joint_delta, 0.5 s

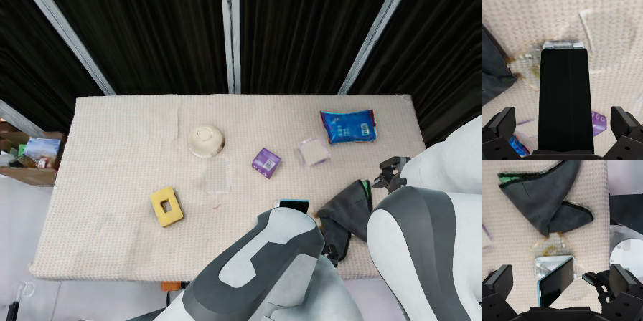R joints 1 -41 1 -152 1 113 45, 340 -238 328, 3 1 -100, -100 -2 -3, 85. L joints -8 -7 -49 -152 51 154 31, 294 -111 163, 50 2 -86, -3 100 1, 85. Camera 196 6 860, 39 4 -92, 8 -100 -1

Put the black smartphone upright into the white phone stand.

L499498497495488499505501
